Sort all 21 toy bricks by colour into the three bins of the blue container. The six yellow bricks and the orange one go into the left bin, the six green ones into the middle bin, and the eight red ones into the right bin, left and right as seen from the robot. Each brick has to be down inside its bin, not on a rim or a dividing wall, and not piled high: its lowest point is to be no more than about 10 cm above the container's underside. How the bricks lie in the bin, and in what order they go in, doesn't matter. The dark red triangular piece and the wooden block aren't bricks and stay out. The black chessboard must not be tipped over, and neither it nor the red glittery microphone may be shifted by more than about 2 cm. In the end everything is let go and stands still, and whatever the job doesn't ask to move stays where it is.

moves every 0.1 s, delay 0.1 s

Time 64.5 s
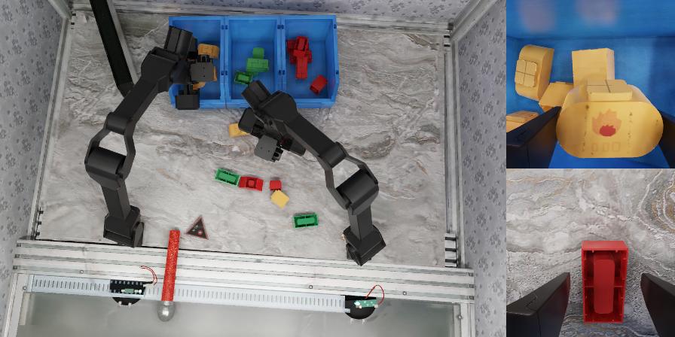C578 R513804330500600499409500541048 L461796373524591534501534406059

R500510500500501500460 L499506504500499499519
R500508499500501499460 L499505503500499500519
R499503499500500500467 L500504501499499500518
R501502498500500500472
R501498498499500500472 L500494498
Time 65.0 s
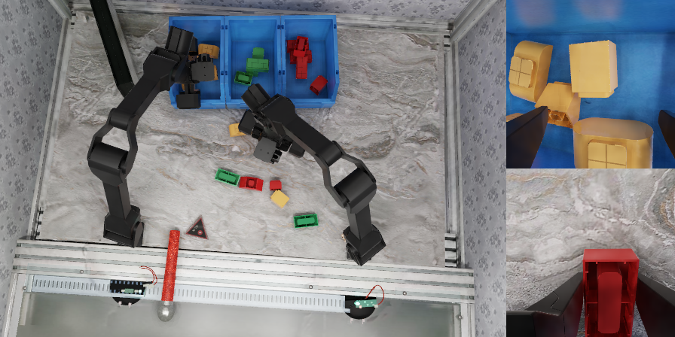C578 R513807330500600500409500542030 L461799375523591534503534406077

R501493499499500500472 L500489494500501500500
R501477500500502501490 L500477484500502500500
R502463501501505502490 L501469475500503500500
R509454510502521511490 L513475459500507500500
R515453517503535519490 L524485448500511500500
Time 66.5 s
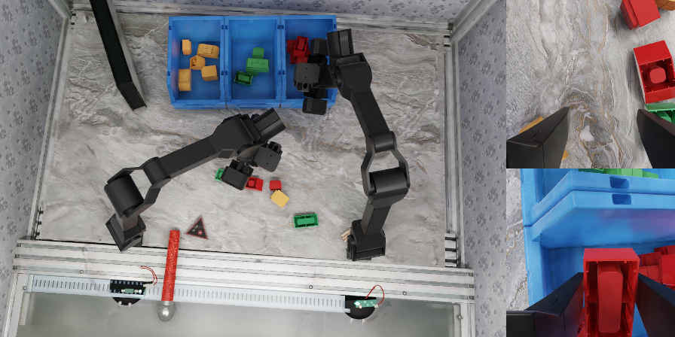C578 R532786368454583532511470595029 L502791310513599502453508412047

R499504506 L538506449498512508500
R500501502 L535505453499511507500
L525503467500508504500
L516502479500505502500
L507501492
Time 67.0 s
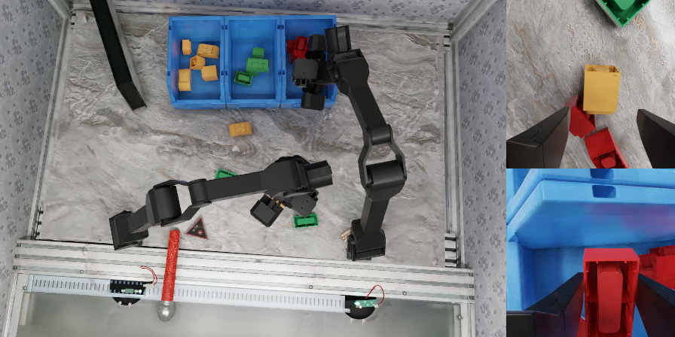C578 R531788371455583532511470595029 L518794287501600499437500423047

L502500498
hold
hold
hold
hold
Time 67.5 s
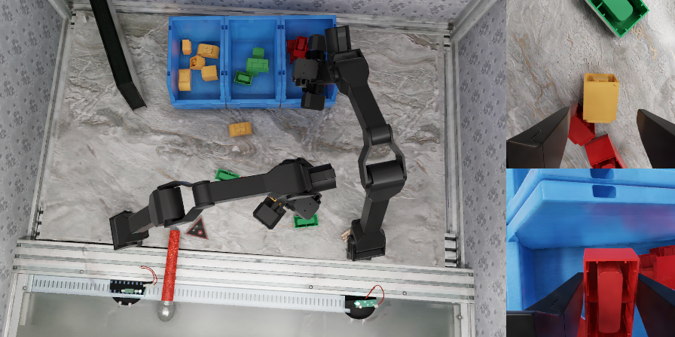C578 R531788371455583532511470595029 L519794286500600499436499423047

R500504502 L500507500
R500509504 L500516500
R500514507 L500526501
R500517510500501500490 L500532501
R500515508 L500525500
R499510506 L500517500
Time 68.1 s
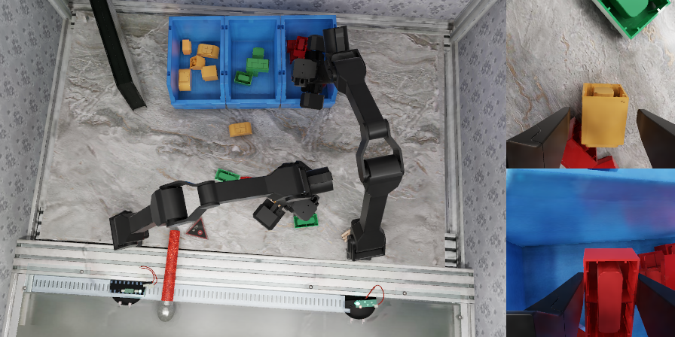C578 R531794374455583532511470595029 L519804286501600499436499423047

R500506505500501501516 L500509500500500500460
R500506504500501500516 L499507500500500501460
R500502502500500500516 L500503501500500501468
L500502500500500500472
L499495499500501500472
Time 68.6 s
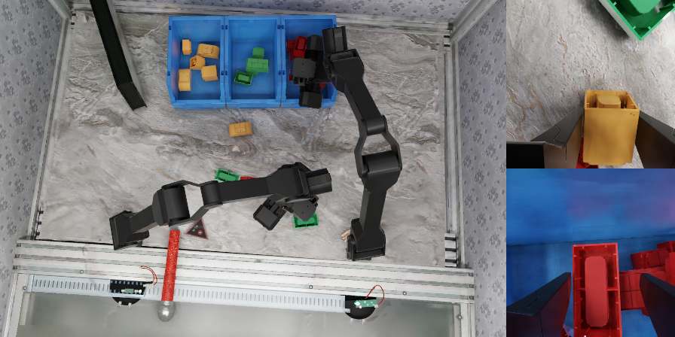C578 R531797376455583532512470595046 L519807287500600499436499423029

L499489499500500501472
L494470506500499499490
L489453512499498497490
R500495497 L476456529499495494490
R500490494 L466466541499492492490
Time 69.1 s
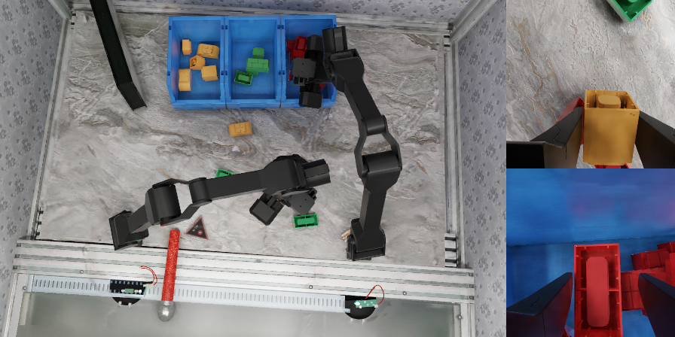C578 R531797375455583532512471595045 L516794290503600498438500422029

R499481484 L460478548499491489490
R497475474499499499500 L460483549500491488490
R492486456495499497500 L459488550501491487490
R488500443491500495500 L459488551502490486490
R485508433487502491495 L458489552504490487490
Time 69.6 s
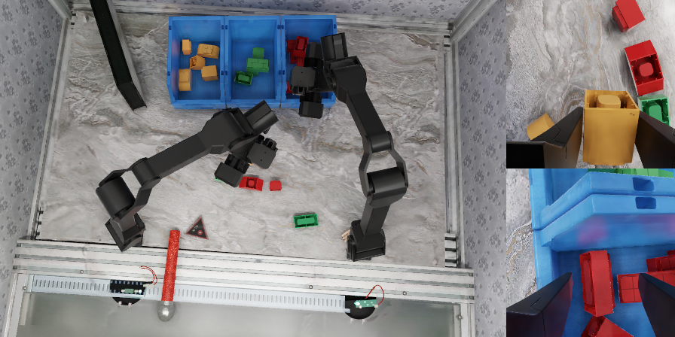C578 R529789362456586528510474596045 L496784315523597500453511413029

R485506431485504489495 L457488553506490487490
R485505430486504486500 L457491555507489489490
R485505429487503484500 L458493557507489490490
R485505429489500483500 L463502559506488493490
R486506430491497484500 L467511561505488496490
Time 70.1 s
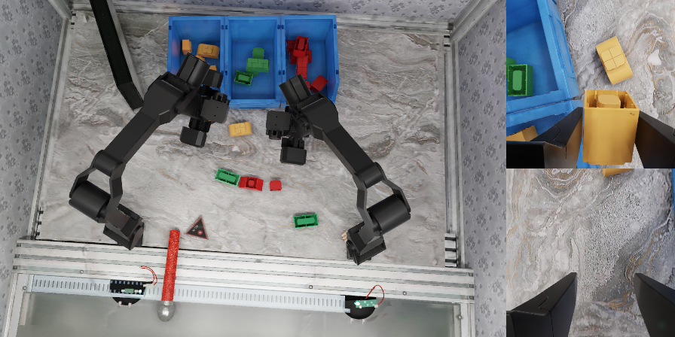C578 R521791327479597508510494599039 L475779343540590516474528408029

R487505436494493486500 L479523557502489498490
R487504441497491488500 L487529552501491499490
R492502460499492493500 L496525534500495500490
R495502474499494496500 L499517520
R498501489 L501507508
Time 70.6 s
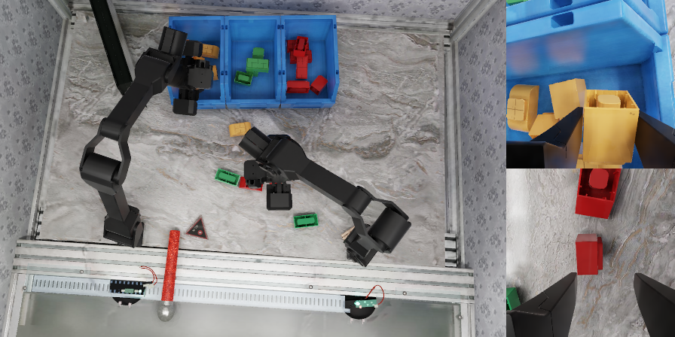C578 R515793300498600500499500600039 L466790366539589525489531406029

R499500496 L500503503
hold
hold
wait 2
R500507500 L501503502500499500490
R501515500 L501507503
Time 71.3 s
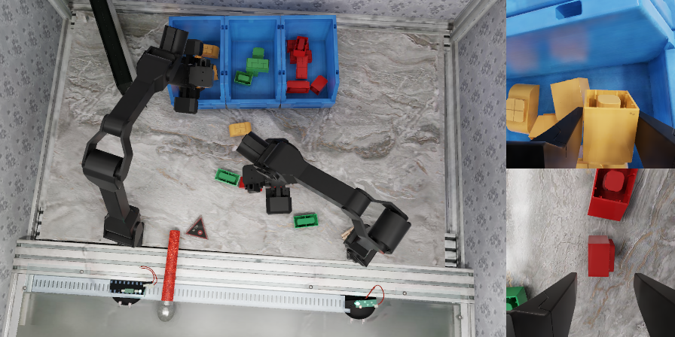C578 R514793298499600499496501600039 L466792368539589525489531406029

R501526499 L500514506
R500531500501499500500 L500518508500498500490
R500525500 L499517507
R500516500 L500511506
R500510500500500500462 L500507504500500500516
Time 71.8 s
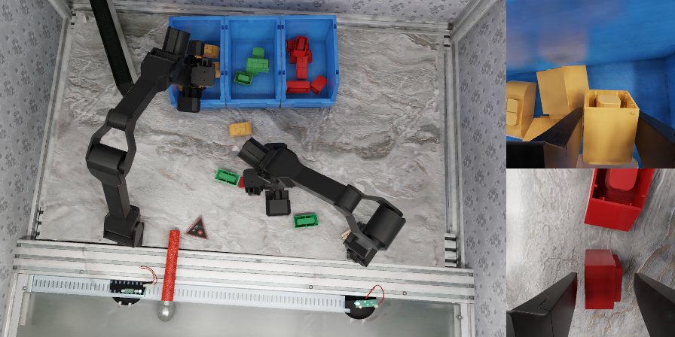C578 R514805298498600500496500600039 L467799371538589526491531405029

R501507499499500500462 L500505503500500499516
R500503500500500500477 L500502502500500500516
R501503499500500499481
R501498499500500499481 L500499498
R501493500499500500481 L500495497
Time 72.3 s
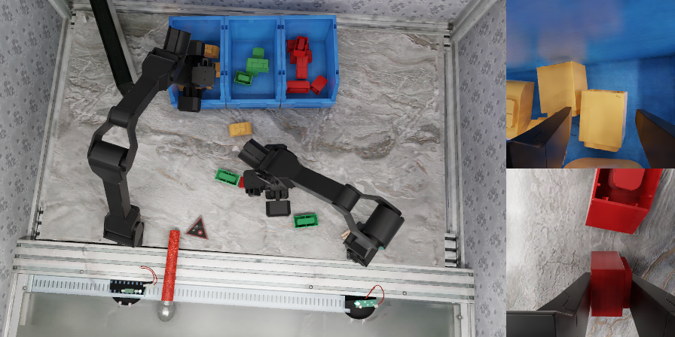C578 R514806298498600500495500600020 L467801372539589525491531405045

R502479502 L499489494
R502466504501501500490 L499483492
R510460524502504502490 L499479483500502500500
R518462543503507503490 L499477475
R523472560506507504490 L501479461500505500505
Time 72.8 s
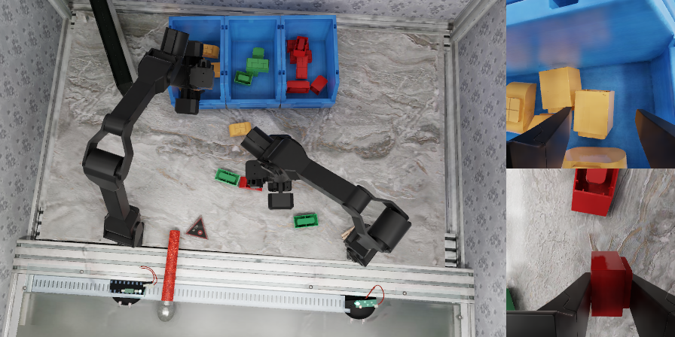C578 R516795301498600500498500600020 L466794368539589525490531405045

R524483563508505504490 L504482450500507500505
R525491567509503504490 L514491448495505505500
R525493568509501503490 L523496451490502510500
R525494568509499501490 L530503465487496518500
R525494568509499500490 L531508476486491523500
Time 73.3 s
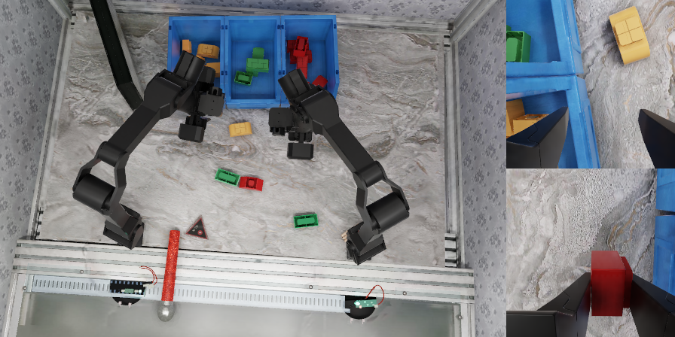C578 R529786337491598515506485599020 L474787344532594514480521404049

R523497566506502499490 L531511486489491523500
R521499565504504500490 L527512492492492521500
R516502553502505500490 L523511497495495515500
R512504543501505500490 L520509498498496511500
R506505527500503500490 L514506499499498507500
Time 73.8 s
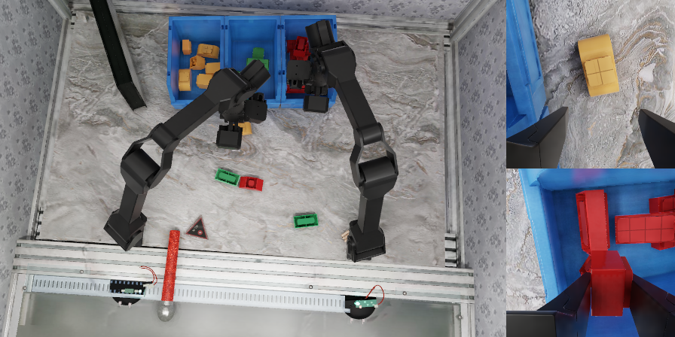C578 R540786368492597523510477597020 L488793338497600501489500401049

R503503517 L509504500499499504500
R501502506 L503502500
R500501502
hold
hold
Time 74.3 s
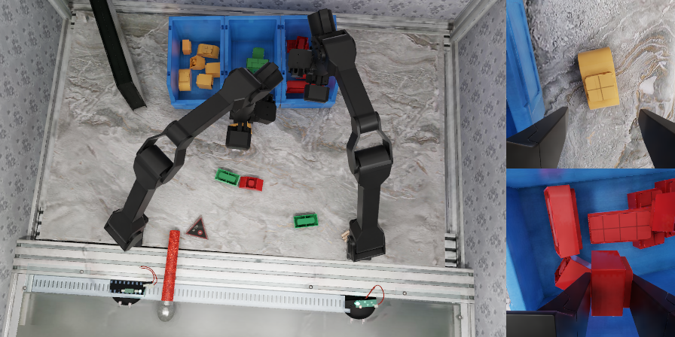C578 R541787373493597524512478597020 L491794338492600500490499401049

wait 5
R499503502 L501509500501497502500
R500507505 L500516501502493504500
R500513509500501500490 L500527500501492506500
R500517511 L500532501500492507500
R499515509 L500527500499495504500
R500511507 L500519500
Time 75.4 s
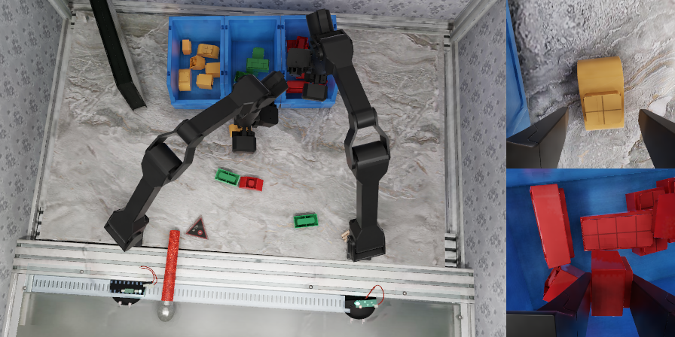C578 R540792376493597523513478597020 L491804338485599499499499400049

R500506505500501500518 L501510501500501500460
R500505504500501500518 L501506501500501500460
R500502502500500500517 L500503500500500500466
L500502500500500500472
R499496499 L499495499500500501472
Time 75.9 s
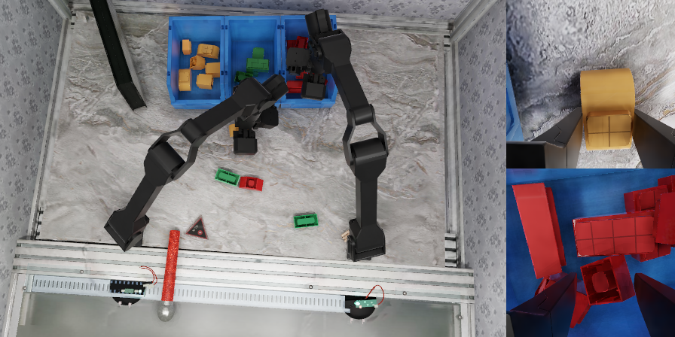C578 R540796378493597523514478597038 L491809338484599500501500400028

R500493496 L499490499500500501472
R500486491 L500470500
R500479487 L500453500
R493483476499499500500 L490443507506497494490
R486489467 L480443513511494489490
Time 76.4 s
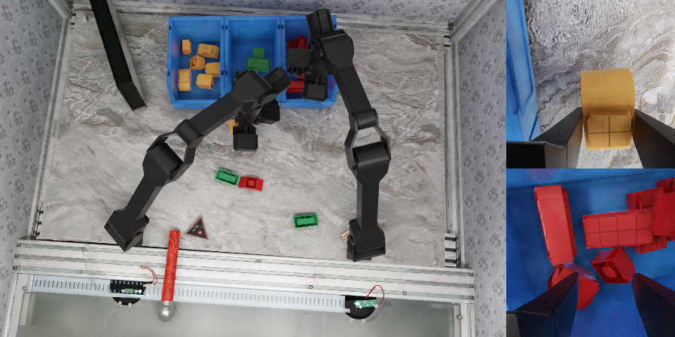C578 R540790374493597523513478597036 L490796338484599500501500400028

R476499455496501501500 L465452524511492488490
R470503448495502502500 L456461528509492489490
R466505441493505502513 L453475536514500486490
R465505438492506502513 L456482541521507483490
R464505437492507501506 L463499550523507486490
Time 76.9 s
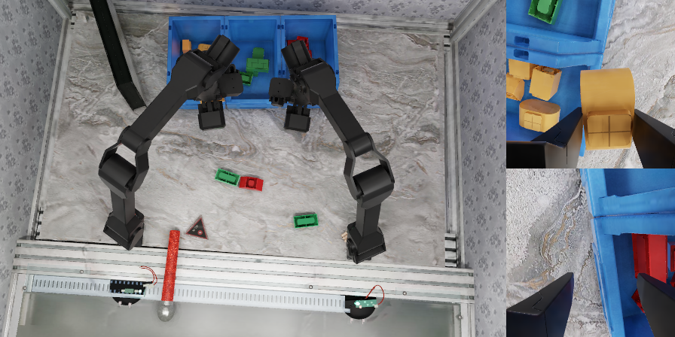C578 R527789350492598516517486598047 L471775352505598521511520403028

R465506437491506499500 L470510557522503489490
R465505438492505498500 L481521555513498494490
R465505438493503497500 L488525550505495498490
R468505442495500497500 L495520535501496500490
R471504446496498497500 L498514521
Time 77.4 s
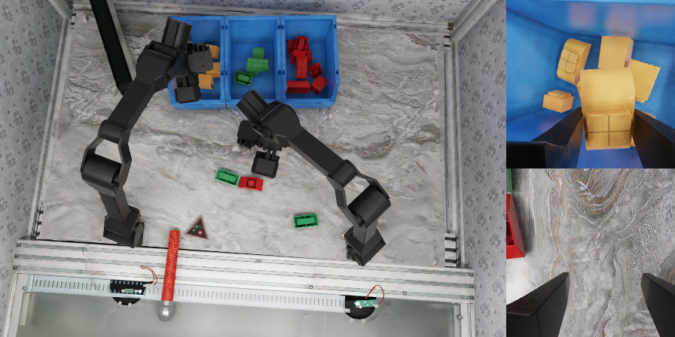C578 R509792318495600503524498597049 L460783377517589543514541410028

R476503457497496498500 L500505510
R480502466498495498500 L500501503
R488501478499496499500
R492501486
R497500494
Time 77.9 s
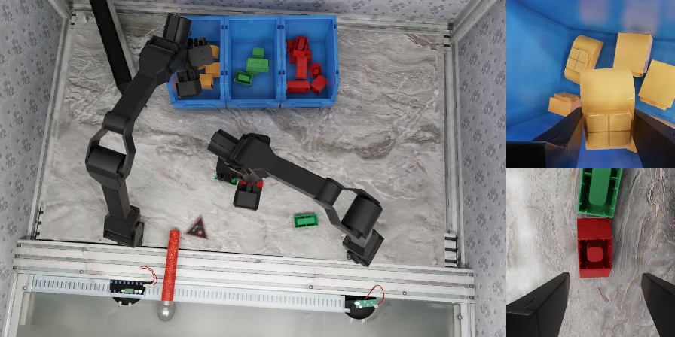C578 R499793301499600500518501598049 L459786381517588544515541410028

R499500498
hold
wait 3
R499508499500498500500 L500504503500499500490
R500516499 L500507506
R500527499500498499500 L500513511500498500490
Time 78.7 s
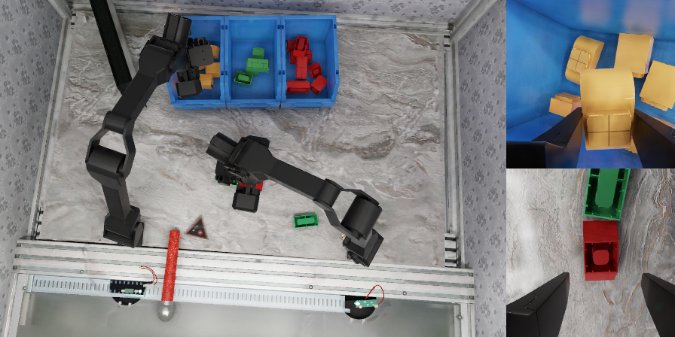C578 R498795299498600500517501599049 L460786381517588544515542410028

R499533500500498499500 L500518514
R499527500 L499516513
R500518500 L500511510
R500510501500500501460 L500506506500499500517
R501507500500500500460 L500505504500499500517
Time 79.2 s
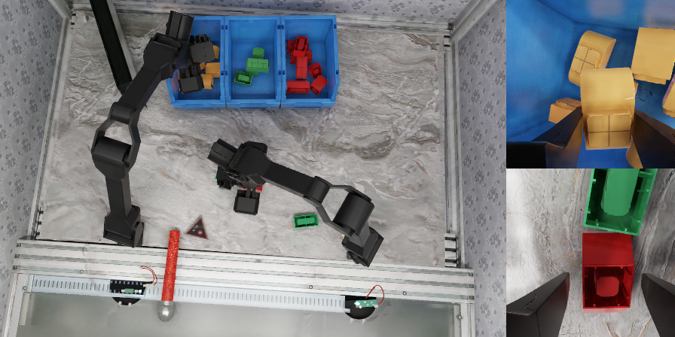C578 R498807299499600499515501599042 L459793387516588544517541411028

R499503500500500500466 L500503502500499500516
R500502500500500500471
R501496500500500500471 L500496497
R501490499500500499471 L500493494499501500500
R504471505501500501490 L500483485
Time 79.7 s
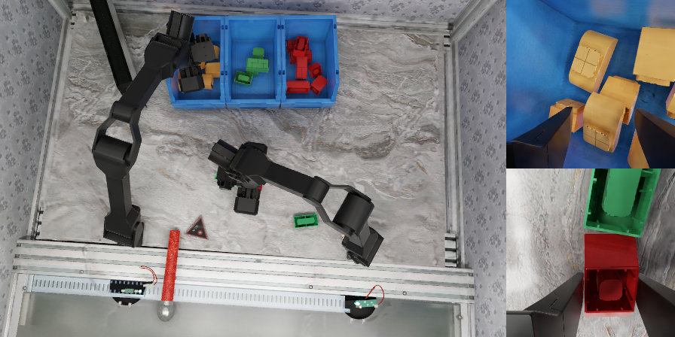C578 R498807299498600500514501599030 L459794387516588544518541411043

R508454510502500503490 L500475479500502500500
R521456529505499506490 L503481463500504500500
R531465544508499508490 L506491450500506500500
R539478555512498508490 L511500440499508500500
R541485557515496508490 L514502438498509501500
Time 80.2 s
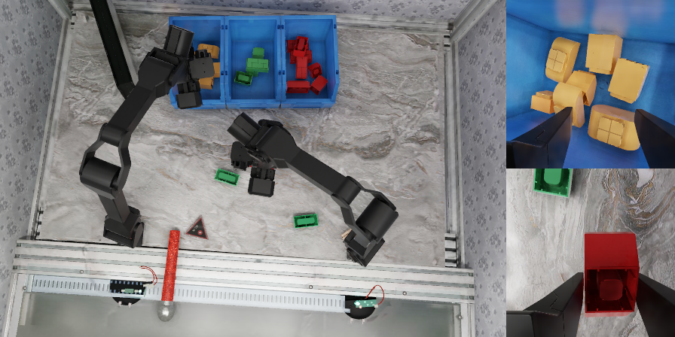C578 R508789312490599508514494599030 L461785370518589543512541410043

R542492559518494505490 L517506434492509502506
R542492560520493503490 L520509431487509504506
R539493561519495500490 L522512430483509507500
R538493563517497498490 L523513430482509509500
R533495564512501498490 L523513431483510511500
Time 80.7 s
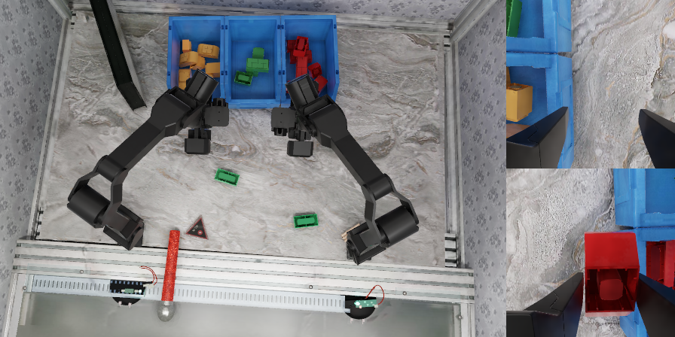C578 R528785342482592536506465593030 L471788336517596522494523403049

R529497565507505498490 L523513433485511513500
R521499561503507499490 L520511442489512511500
R515500556501507500490 L517510451492512509500
R508501540500504500490 L511507468496509505500
R504501525500502500490 L507504479498506503500
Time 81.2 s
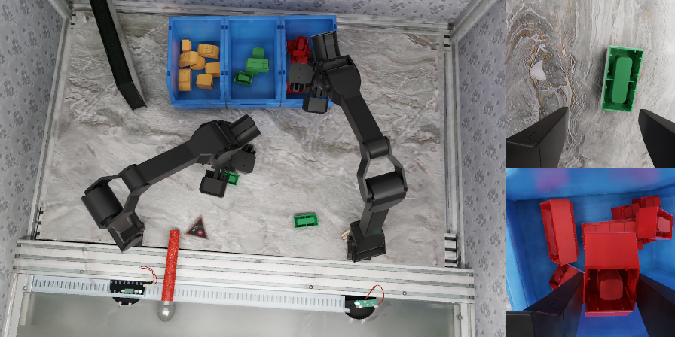C578 R540784372487588545513457589030 L481793306502600500472501404049

R501501511 L503502491
R500500504 L501501497
hold
hold
hold
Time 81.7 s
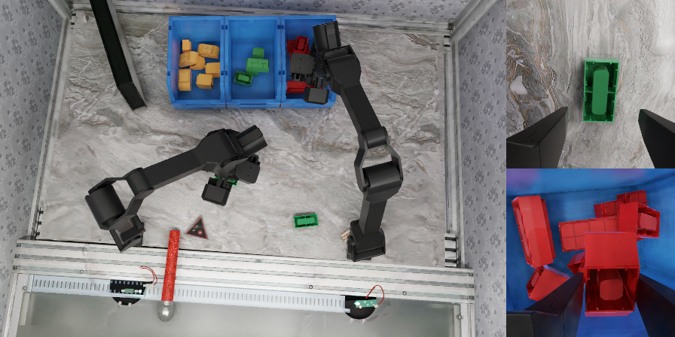C578 R540785377488588545514457589030 L482794303500600499469499405049

hold
R500504503 L500509500
R500508505 L500517501500501500500
R500513509500501500490 L500527501
R500516512 L500533501500501500500
R500515510 L500527501
R501510508 L500518500
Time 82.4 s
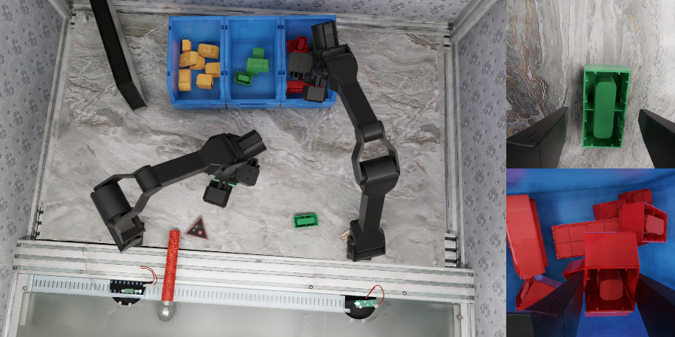C578 R540791380488589545514457589030 L482805303500600499468499405049

R501506506501501500516 L500510500500501499460
R500504504501501500516 L501507500500501499460
R500502502500501500515 L501503501500500500466
L499502499500500501472
R500495497 L500498499500500500472
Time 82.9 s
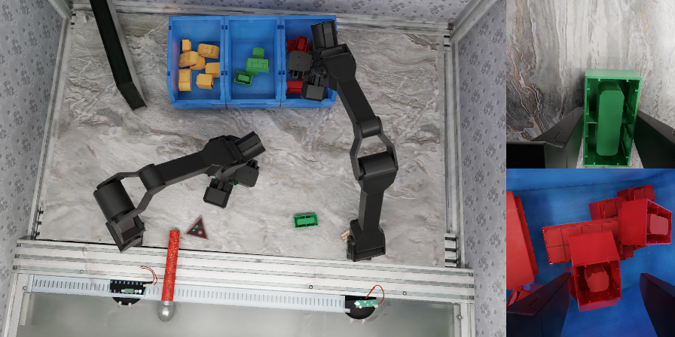C578 R540793382488588545515457589045 L482809303501600499467500405028

R500490493 L499494499500500500472
R501480482500499500500 L500481501
R500472474 L501470502
R497480457500496500500 L507460520504495494490
R495493445500495500500 L513456538507490489490
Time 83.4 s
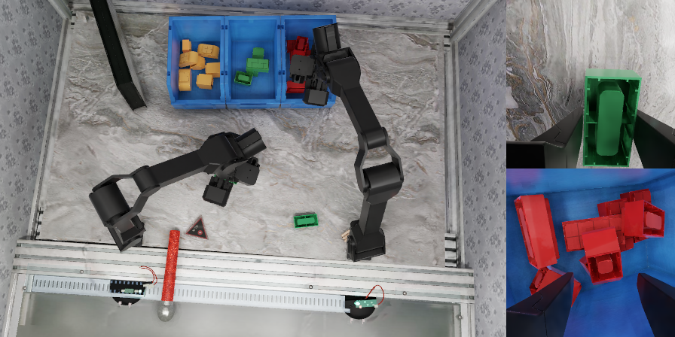C578 R540785374487588545514457589044 L483800304502600500468500405028

R495503435497496500506 L520465556512487483490
R496504431495499501506 L522477564514487481490
R496506429491502502500 L523486570516487480490
R497508428488503501500 L524489571518488479490
R497509427485504500500 L522493570517489481490
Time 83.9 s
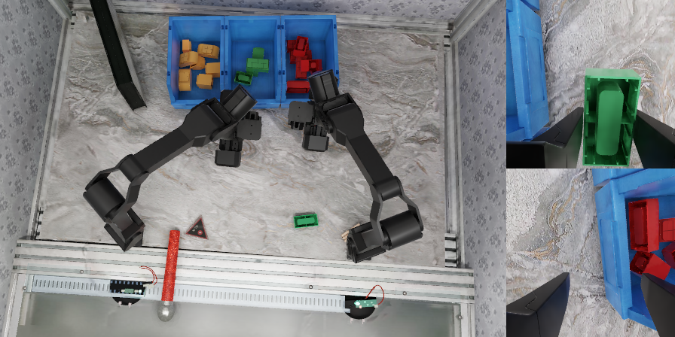C578 R538785344485591539511463592049 L491788331525594522490525404028

R497509426485504499500 L520494571516490484490
R497510426485503498500 L517496568511492489490
R497510427485501496500 L514497566507493493490
R497509427486496494500 L510498560503493497490
R498509427488491493500 L508500556501494499490
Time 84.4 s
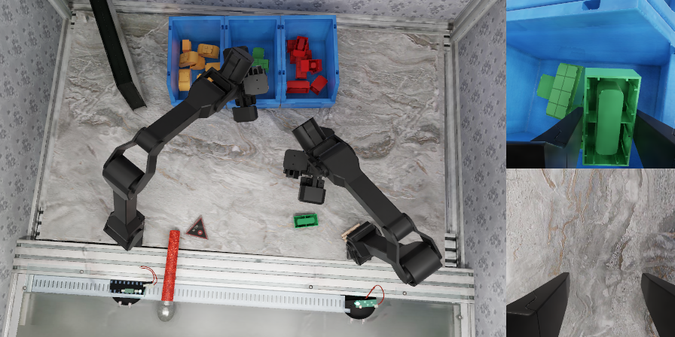C578 R536790303490599512515489598049 L501786369540578548515546413028

R498508433492485493500 L505501546500495500490
R498508440495481494500 L503502538500496500490
R499505458497483496500 L501502526
R500503474498488498500 L501500516500498500490
R500501489500494499500 L501501507
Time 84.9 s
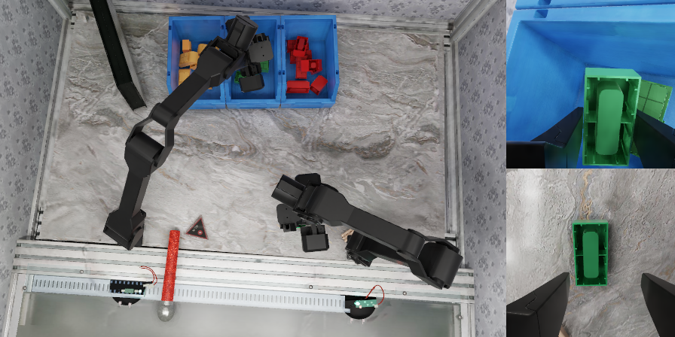C578 R535793275498600499489500599049 L503787388537578551522546414028

R500500496 L500500502
hold
hold
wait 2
R500508501500502500500 L500503504
R501517501 L500507508
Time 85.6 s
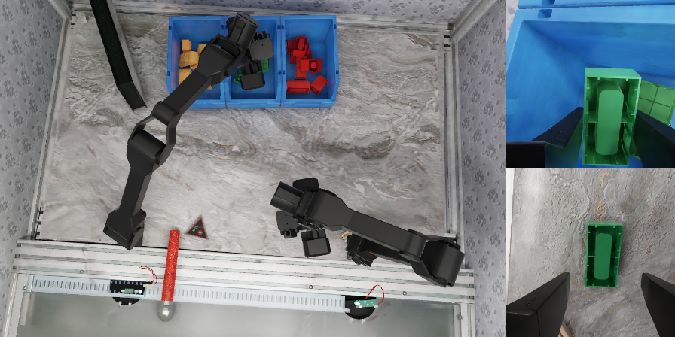C578 R534793273499600499485501599049 L503788389536578551522546414028

R501528501499502500500 L501513513500499500490
R500533501500502501500 L500518517500498500490
R500527500 L500516515
R500518500 L501512511
R500510500500501500460 L501507507500499500517
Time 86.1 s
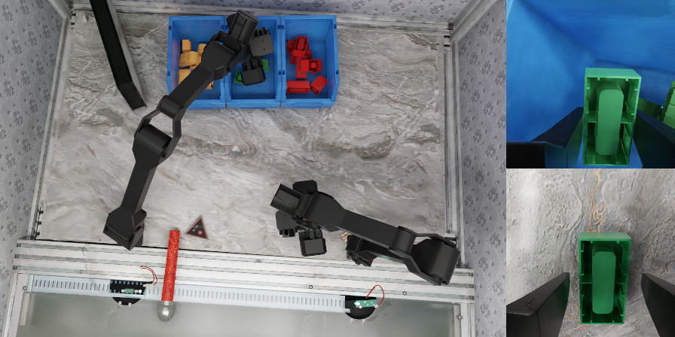C578 R534805274498600500488500599049 L503794395535578552524546414028

R500507500499500499460 L501504505500499500517
R499503500500500500466 L500502502500500500516
R501502499500500500472
R501502499500500499472 L500497496
R502502499499500499472 L500493493
